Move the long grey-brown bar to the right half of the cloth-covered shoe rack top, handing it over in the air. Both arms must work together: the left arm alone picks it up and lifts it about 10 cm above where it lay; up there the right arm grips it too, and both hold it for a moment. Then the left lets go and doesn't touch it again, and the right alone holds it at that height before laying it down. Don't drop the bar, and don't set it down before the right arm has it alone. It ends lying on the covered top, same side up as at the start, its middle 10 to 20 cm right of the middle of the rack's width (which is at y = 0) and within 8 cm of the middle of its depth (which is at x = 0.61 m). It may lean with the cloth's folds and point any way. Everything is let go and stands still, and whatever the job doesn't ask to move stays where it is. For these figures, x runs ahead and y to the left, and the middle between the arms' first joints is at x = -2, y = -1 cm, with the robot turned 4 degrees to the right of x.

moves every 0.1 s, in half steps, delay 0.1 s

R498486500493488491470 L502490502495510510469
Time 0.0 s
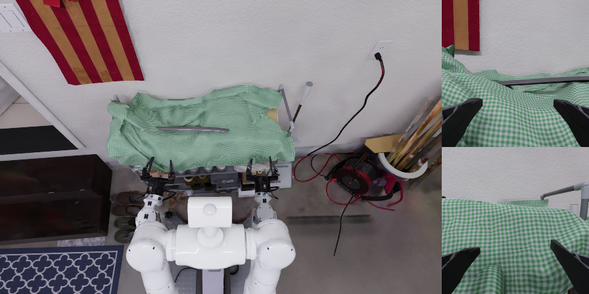C563 R551780382500487599600497499086e540781239 L437764372513489599599501487087e449777233

R496472500486478481470 L504480502490522521470
R498454498486474475481 L502468504490526527482
R496452498486474475500 L501470506490526527500
R494444501488474473500 L503466512490526527500
R490434505488472473500 L503466516488526527500
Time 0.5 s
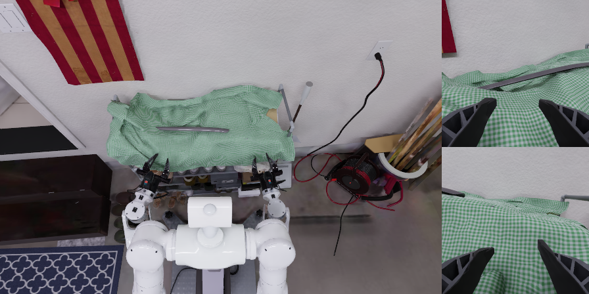C563 R550773382480502598596482520056e553781240 L439760373533502594593516467057e432780238

R489430507488472475500 L504464522488526527500
R489428507490472475500 L502466528490526527500
R489430509490472473500 L503470532490526527500
R489430511488474473500 L503474534488524527500
R485428513488474473500 L503478536488524527500
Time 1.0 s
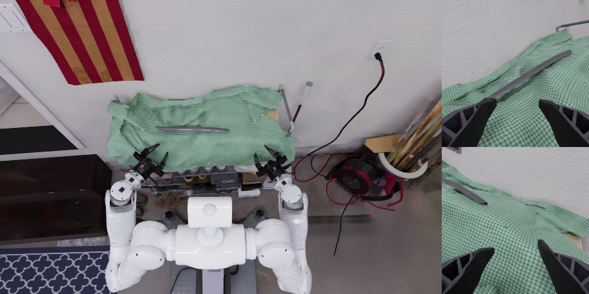C563 R546759383459522588583468546056e577779254 L440752380551521583577531444057e406777258

R483428516490472473500 L505482538486526527500
R485432517490472473500 L504488540486526525500
R484436520490474475500 L502490540486526525500
R480438522488474473500 L502494540486526527500
R480440524488474473500 L500496542486524527500
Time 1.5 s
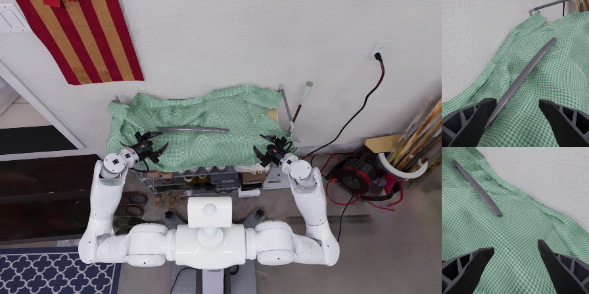C563 R541745386445543572561461569056e600764279 L442746389562542566553539425057e386760282

R480440528488476473500 L500502542484524525500
R481444532488476473500e534364589 L500504542484524525500
R479442536490476473500e503392600 L500508542484524527500
R473442538488474473500 L504508542484526525500
R478452528492482483500e479440582 L504508526491514513500
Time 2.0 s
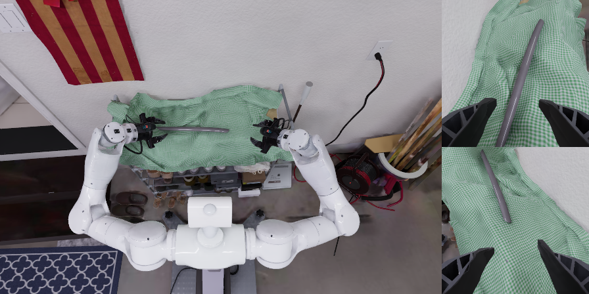C563 R535736392443563552535462585056e609738301 L442744400562564546524540412057e382741303

R470454529495482484500e472440575 L504508524493512511500e514466541
R474468528493482485500 L502504526491516515500e516454549
R470472527493482487500 L504504526489514515500
R481482516497490492500 L503508516493508509500
R483488512497492494500e489462517 L503502514497508506500
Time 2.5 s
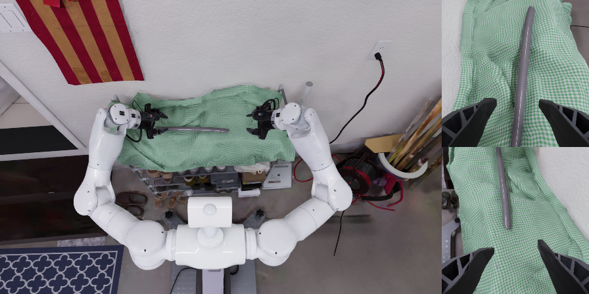C563 R529729398445574539517465592056e602726319 L443745406559574533509535407057e387733317

R487496511495492494500e489456515 L501502514497508508500e508466519
R489492517497492492500 L505502514497508508500e508460517
R489492513497492494500 L497506512495506508500
R487494511495494494500 L499504510495506507500
R487496511495494494500e487462511 L503502510496506504500
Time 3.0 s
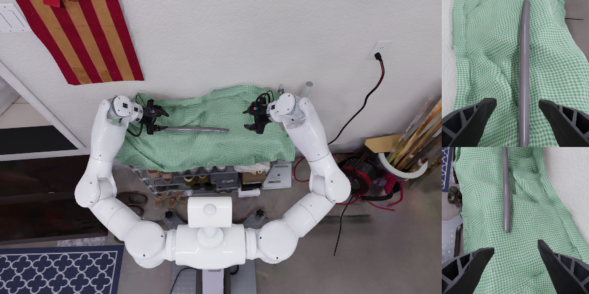C563 R526728401447578532509467594056e598718324 L443745409556578527500533405057e390727322

R487496509497492494500e489458509 L503502510497506506500e507468511
R497494508499496494500 L503500508498504504500e503464506
R496496504 L498504504
L494506503
hold
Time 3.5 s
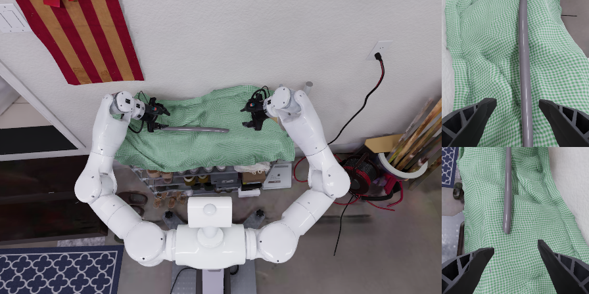C563 R524727403448581529504469595056e596713326 L444745410554581524496531405057e391722324

hold
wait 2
R484500505 L510520499
R471500511 L518540498
R459500516 L524562496
R455498516e479474516 L524566500e493510493
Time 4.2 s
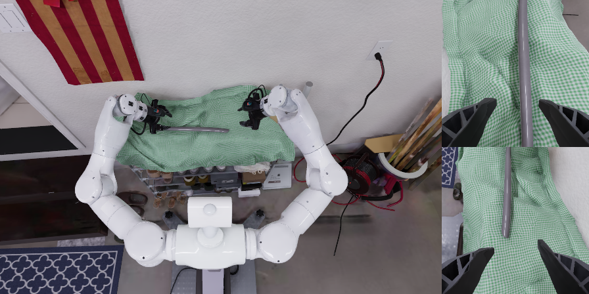C563 R521727404448581528504469595056e594712328 L446750411554580524496532405057e391724324

R463498513e485470509 L520556500498498500500e495502494
R465496515 L512548503
R459498518 L514544505
R457500514 L514544505
R477500508 L510524503
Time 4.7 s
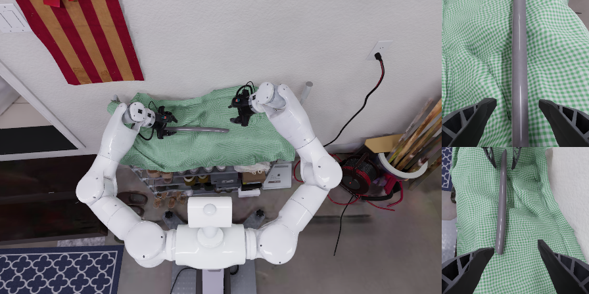C563 R511727407448581528504469595056e589708332 L450762412554580525498531405057e391726323

R483500508e492478501 L506514501
R483500510500500500500e490476501 L504512502
R483498510 L504514502e500492500
R483498508 L504512502e500490500
R484498505 L500510502
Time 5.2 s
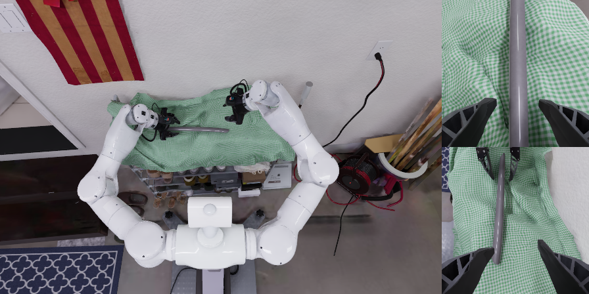C563 R506727410448581528503469595056e585705334 L452766413554580524497531405057e391727323

R486498505 L498510502
R487500507 L500508502
R486500505e494482499 L502508502
R492500503e498482496 L502506500
R500498504 L502504500
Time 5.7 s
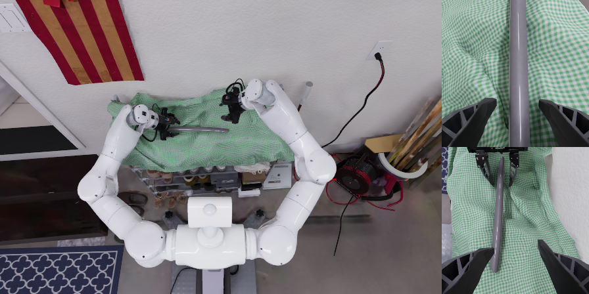C563 R502727411448581528503470595056e583703335 L452768413554580525497531405057e391727324

L502504498
L502504498
L500504498
hold
hold
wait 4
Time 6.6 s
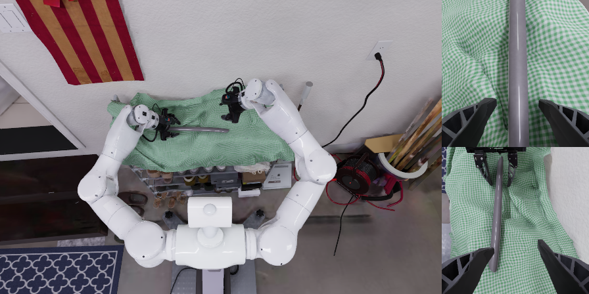C563 R502727411448581528503469595056e583702335 L452768413554580524497531405057e391727324

hold
L500500500500500502460
L500500500500500502460
L502500500500500500460
L502498500500500500476
L502498500500500500482
